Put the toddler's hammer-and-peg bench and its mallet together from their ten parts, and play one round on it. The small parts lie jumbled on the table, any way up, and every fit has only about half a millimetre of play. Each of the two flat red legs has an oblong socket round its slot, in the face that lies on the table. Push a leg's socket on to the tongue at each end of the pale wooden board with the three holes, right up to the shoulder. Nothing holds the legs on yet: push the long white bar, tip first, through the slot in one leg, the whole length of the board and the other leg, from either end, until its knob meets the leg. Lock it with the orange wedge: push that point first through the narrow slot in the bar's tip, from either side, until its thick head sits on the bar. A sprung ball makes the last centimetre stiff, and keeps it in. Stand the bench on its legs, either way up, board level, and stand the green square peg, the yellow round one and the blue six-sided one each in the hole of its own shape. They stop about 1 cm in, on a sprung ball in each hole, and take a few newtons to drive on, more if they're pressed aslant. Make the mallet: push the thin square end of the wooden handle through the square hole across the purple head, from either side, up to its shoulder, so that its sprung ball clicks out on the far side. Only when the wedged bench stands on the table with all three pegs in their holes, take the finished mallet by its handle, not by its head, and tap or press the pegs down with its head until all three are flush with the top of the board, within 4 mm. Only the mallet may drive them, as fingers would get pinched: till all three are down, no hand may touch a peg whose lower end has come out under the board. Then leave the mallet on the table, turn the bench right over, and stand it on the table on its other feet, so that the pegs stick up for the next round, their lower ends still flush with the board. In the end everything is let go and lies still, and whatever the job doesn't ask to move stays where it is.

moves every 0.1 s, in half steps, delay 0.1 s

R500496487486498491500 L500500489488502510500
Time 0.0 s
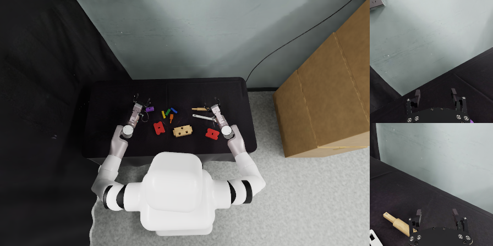C569 R548775395466518592587468538071e595738262 L434765397526510596591531472071e398740257

R501490473475496480500 L500500477474502520500
R499476468474492478500 L502490471470504523500
R497478467471492479500 L505490470470506523500
R498478470473492480500 L502490471472508524500
R498474471473490480500 L503488474472508524500
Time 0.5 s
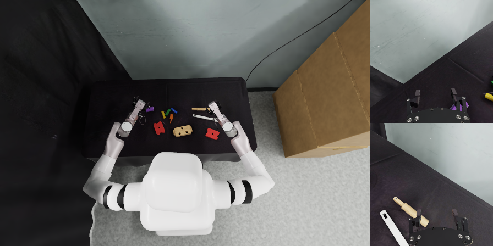C569 R549774387469548582578464551071e603731262 L434766390524541588583539460071e391734257

R498480470471490479500 L501488475470508523500
R498476471473490480500 L503486475471510521500
R498478470473488482500 L500486477471510521500
R498478471473488482500 L500486477471510521500
R499478472471488481500 L500484477471512521500
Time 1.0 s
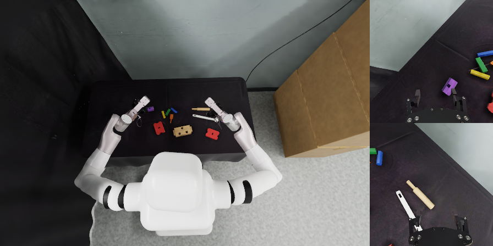C569 R549770378473574562567468567071e608722271 L434766382519569570571539442071e385725265

R499478472471488481500 L500486477472512520500
R503478475473488482500 L497486478472512520500
R503480474473488482500 L496488477470512519500
R505480474471488481500 L495486479470514519500
R505480474470486483500 L494486481470514519500
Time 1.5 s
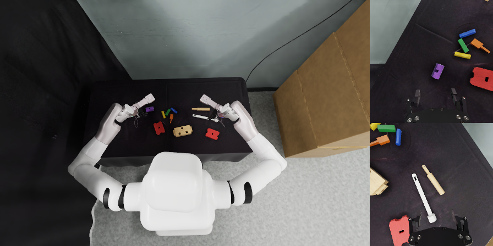C569 R549767369480592535554480582071e609710283 L434765373513589544557530423071e383712277

R507480475470486483500 L494486481470514517500
R507482475472488483500 L496488482471514515500
R502488488484494490500 L497490490483508511500
R503490491486494493500 L498490493487508508500
R502492484481492493500e489446530 L501496485480508508500e510448531
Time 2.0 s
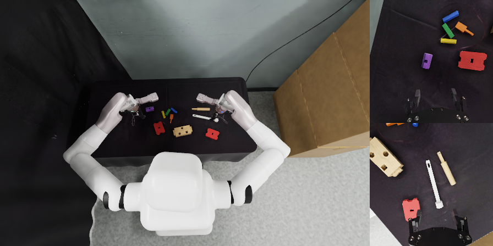C569 R550764363488599512544494589071e607697294 L433764368507597522546517413071e384699288

R502490488484492492500e487442531 L500494489482508508500e513444535
R506490494490494492500 L495490496489506507500
R501496496495498496500 L498494493487506506500
L500496489483508505500
Re499478504 L502496490483510507500e520452528
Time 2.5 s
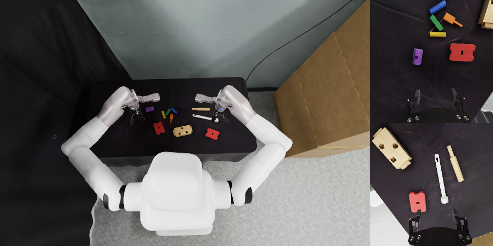C569 R550762361492600503541500591071e605690298 L433763364503600507539505408071e387690294

Re501474504 L499496491485508507500e520450526
R505498504 L494494500494504506500
L497494501
hold
hold
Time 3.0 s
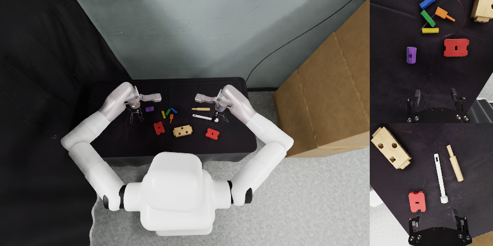C569 R550762361492600503541500591071e605687299 L433762363500600500536500407071e390684298

hold
hold
hold
hold
hold
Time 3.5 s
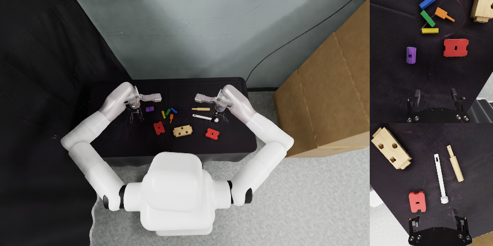C569 R550762361492600503541500591071e606687298 L433762363500600500536500407071e390685298

R502514488502496505500 L528510493502502494500
R503528475507492511500 L556518486502504488500
R505536463505492515500 L570526478502504484500
R501522473503496510500 L546518485502502490500
R503522475504496508500 L546518485502504490500e502498501
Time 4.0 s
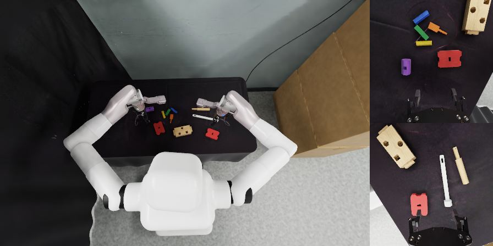C569 R551768356484599507536499593071e611691292 L444766360508600502534499406071e390689298

R499526472506492513500 L559520485505504487500e501502503
R504534465505492515500e526504456 L564522483505506487500
R504522476504496508500e517498472 L546516485501504492500
R507510488505472498500 L546518485502504490500
R501502496513446494500 L561520484505504487500
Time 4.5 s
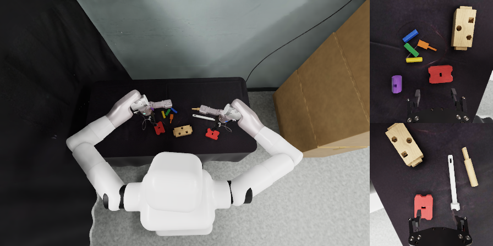C569 R550773351476596510524496597071e615691285 L457770358518598505531499405071e391693298

R504500499515440493500 L572526477504504484500
R503500497508462495500 L549518482502504490500
R503500497508462495500 L547516483502504490500
R503500499513446494500 L560518486505504487500e510522502
R503502497515440495500 L572524477504504484500e514528503
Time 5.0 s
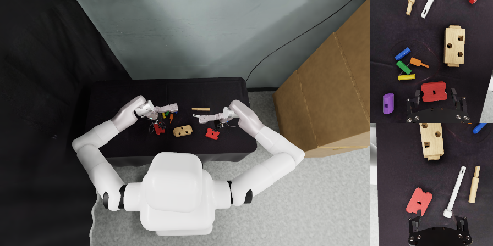C569 R550773351476597510476484596071e615689285 L472774354530595507528499404071e393700297

R504502499508464496500 L544518484501504492500
R505500498508464495500 L547518483502504490500
R502500501515446493500 L561520484505504487500
R503500499515438493500 L573526475504504484500
R503500499508462495500 L549516482502504490500
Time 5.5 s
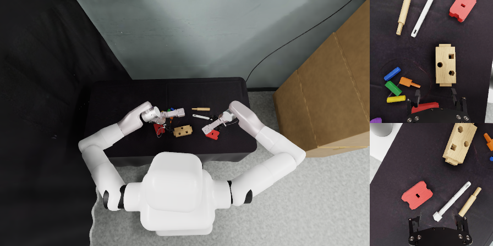C569 R550773351476597510434476572071e615688285 L486779350540591510525500403071e396707297

R504500501510464495500 L549516484502504490500
R502500501513446494500 L560518486505502487500
R503500499515440495500 L573524475504504484500
R501500503510462497500 L547516481502504490500e514514503
R502500501513448494500 L519508490e504498506
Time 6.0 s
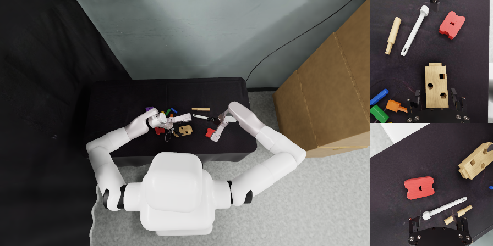C569 R550773351476597509411474537071e615687286 L499783345549586510522499402071e400713297

R502500501522418491500 L501502504
R501500498523406489500 L501500504
R503500499523404489500
R499498502522404491500
R501500498523400489500
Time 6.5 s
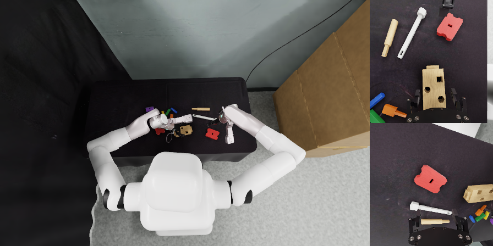C569 R551773351476596511411482458071e615687286 L499783345549587511522500402071e400713297

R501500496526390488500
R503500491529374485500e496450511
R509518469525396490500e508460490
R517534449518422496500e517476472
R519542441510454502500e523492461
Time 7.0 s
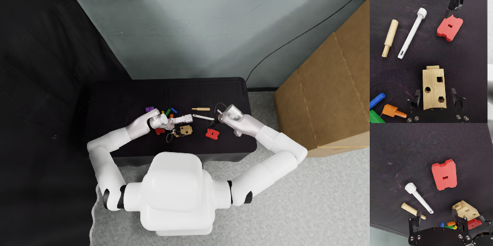C569 R550775351470595514455499411071e615684285 L499783346549587511522500402071e400713298

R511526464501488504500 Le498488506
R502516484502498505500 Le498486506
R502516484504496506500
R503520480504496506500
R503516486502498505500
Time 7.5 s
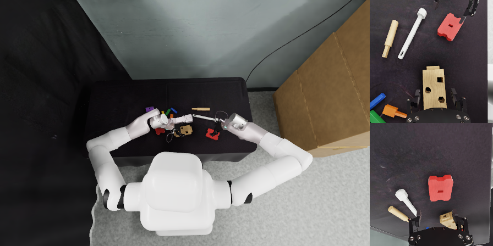C569 R551780344465593514461500408071e618684280 L499783346549587511522500402071e400712298

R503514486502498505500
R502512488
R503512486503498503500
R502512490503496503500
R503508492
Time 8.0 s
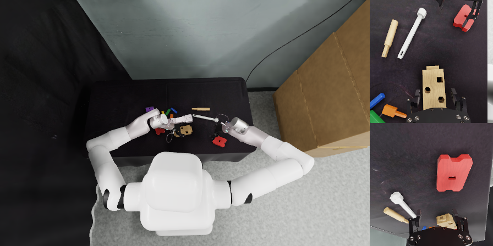C569 R551783342461591516463500407071e620684277 L499783346549587511522500402071e400711298

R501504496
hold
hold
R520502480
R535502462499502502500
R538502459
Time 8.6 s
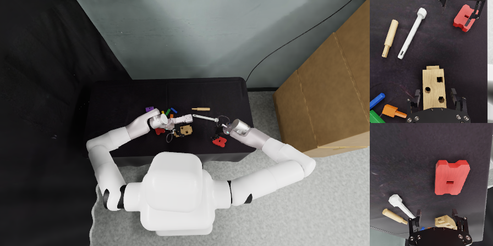C569 R555783338461591516463500407071e621684273 L499783346549587511522500402071e400711298

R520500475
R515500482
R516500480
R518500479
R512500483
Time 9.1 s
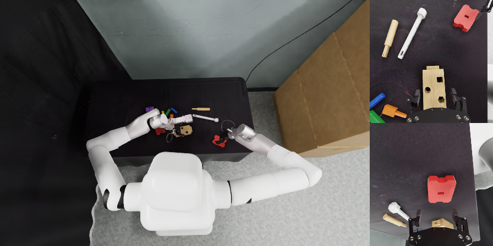C569 R560783332461591516463500407071e623683265 L499783346549587511522500402071e400711298

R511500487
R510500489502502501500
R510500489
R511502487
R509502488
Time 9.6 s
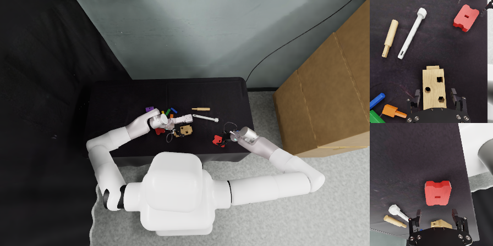C569 R563783330461590517462501408071e624682261 L499783346549587511522500402071e400711298

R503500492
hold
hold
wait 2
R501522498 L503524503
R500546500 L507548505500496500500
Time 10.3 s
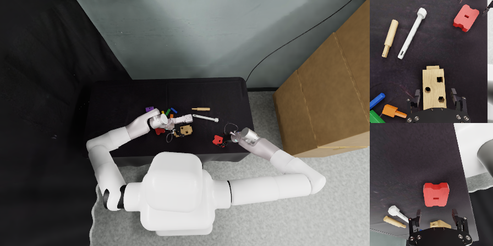C569 R563785329460590517462501408071e624683261 L499784347549586512522500402071e401712298

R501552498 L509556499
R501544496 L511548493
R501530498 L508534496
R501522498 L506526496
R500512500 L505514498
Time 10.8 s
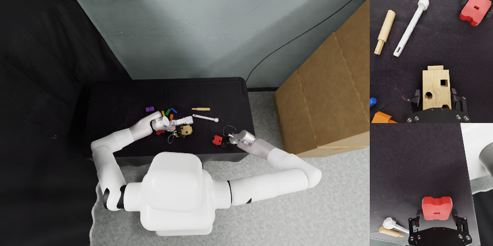C569 R563794329460590517462501407071e623684265 L501794347549587512524500403071e403716298

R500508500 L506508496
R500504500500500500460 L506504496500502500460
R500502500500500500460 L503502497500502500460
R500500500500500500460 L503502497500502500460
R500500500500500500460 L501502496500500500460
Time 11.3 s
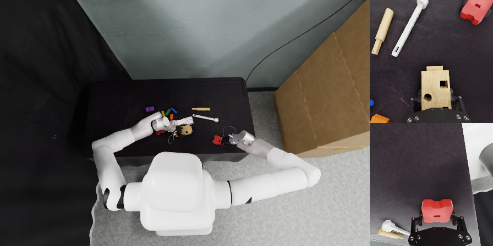C569 R563795329461590517462500407059e623685266 L501795347549587512523500403058e404716298

R500500500500500500460 L501500496500500500460
L501500496500500500460
R500486500 L501486498
R500470500 L501472498
R499446504 L501444503
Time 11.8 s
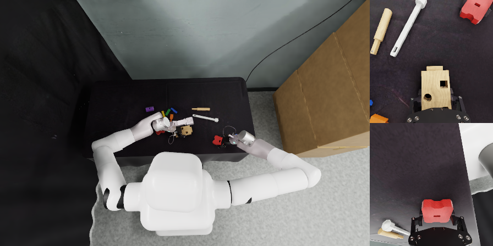C569 R563793328461591516462500408059e623684265 L501794346548587511523500403058e403716298

R498428506 L500424506
R497450508 L501446509
R497480508 L502478507
R499496502
R501496503
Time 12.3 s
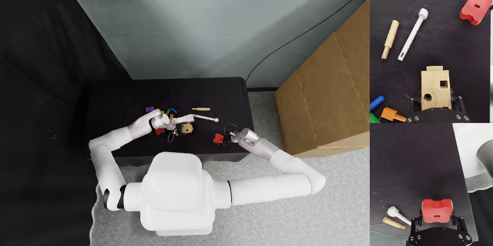C569 R563784328461590516462500408059e624682260 L501784346549587512523500403058e402713299

hold
hold
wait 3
R488488504494504511490 L524496485501510504490
R477476511489506524490 L548492466498520510490
R482478515493504521490 L550492467499520508490
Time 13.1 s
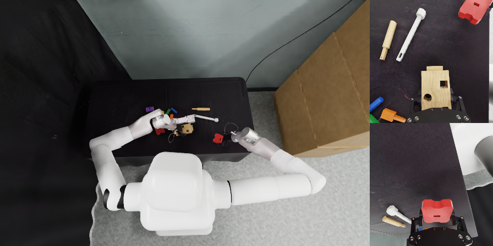C569 R560781329453587514460493408059e624682261 L505784343546588508517500402058e405712301

R484484514491504518490 L549492471499520508490
R475484510487504525490 L553494466498522510490
R481488510489504519490 L550492469500520506490
R481496510487504519490 L524496487501510503490
R472494513483504528490 L504502499e507484509
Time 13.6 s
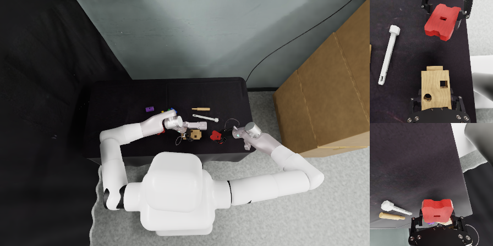C569 R555777331438578507460476411059e623683265 L515782336542591501503500400058e414709308

R484498509461538520490 Le504482508
R499504504436568507490
R501502498428576506490
R500502500430576506490
R501504498428576504490
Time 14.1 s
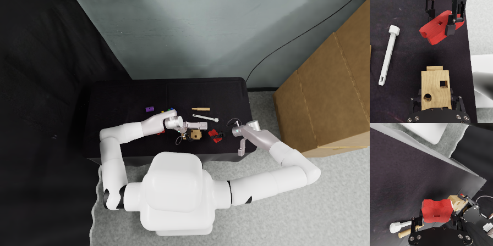C569 R553776333432573505430436469060e622684269 L515782337542591502503501400058e415706309

R501504498428576504490
R501502498424578504490 Le502486507
R500504494417584506490 Le502482507
R501504492411590506490 L497500503
R500504489404598508490
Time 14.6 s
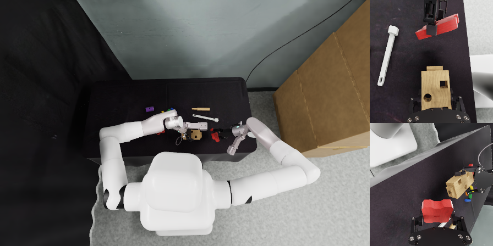C569 R553776335432573507438438547060e622684269 L516783337542591501502500400058e415705310

R499502485397602509490
R497500480394604511490
R483502483417568519490
R471502492447528528490
R475516506473506527490e481534546 Le502484507
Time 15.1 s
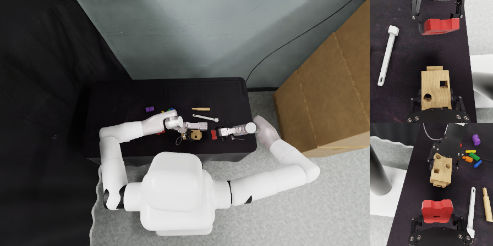C569 R550776334426567502488484598060e621686273 L516783336542591501502500400058e415704310

R476524508478502526490e477542547 Le504482508
R471530509478502526490 L499498504
R473532509481500523490
R486524503486500514490
R485514501494500506490
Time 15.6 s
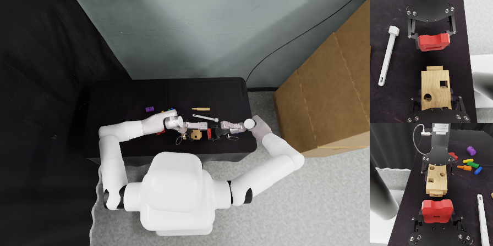C569 R544781337413549493491497600060e615694283 L516782336542591501502500400058e415703310

R481506500
R477502500
R482502498497500501490
R482500498 Le502486505
R482500498497500503490 Le504484506
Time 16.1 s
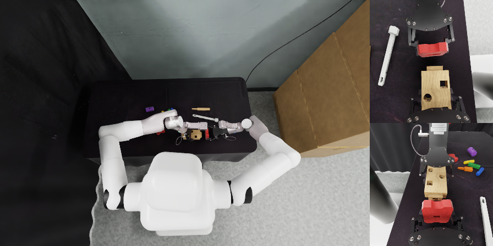C569 R540782337413548493491498600060e614696286 L516782336542591501503500400058e415702311

R482500498
R485502499
R492502499
R494502498
hold
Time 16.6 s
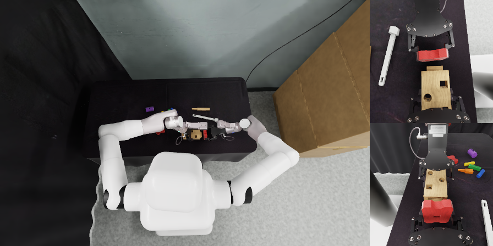C569 R538781337412547493491499600060e613696286 L516782336542591501502500400058e416701311

hold
hold
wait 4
R492498499
R484494498
R484494498
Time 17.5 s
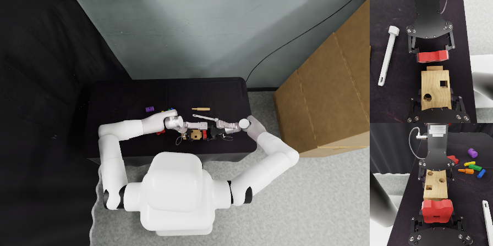C569 R536782337412547492491500600060e613697287 L516782336542591501502500400058e416700311

R489496500
R492500499
R492500499
R495502496
R499504496
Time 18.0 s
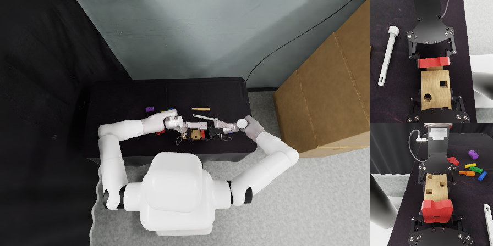C569 R534781336412547493491499600060e613696287 L516782336542591501502500400058e416700311

R501506492
R500508489
R499508491
R500506494
R500504494499502504490
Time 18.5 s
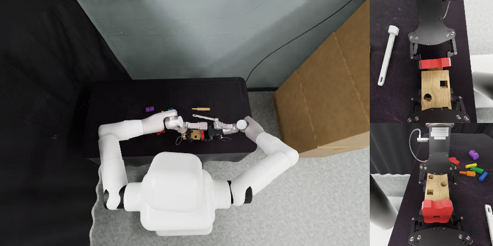C569 R533782336412547493492499600060e613697287 L515783336542591501502500400058e416700311

R498504493498504510490
R498504495498506512490
R495504496497506514490
R492502497499506515490
R492502497500506513490
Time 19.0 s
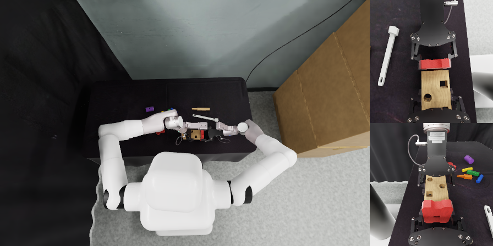C569 R532782336407536498497499600060e612700286 L516782336542591501502500400058e416700311

R492500499498502506490
R491498501
R496498501
R498498499
hold
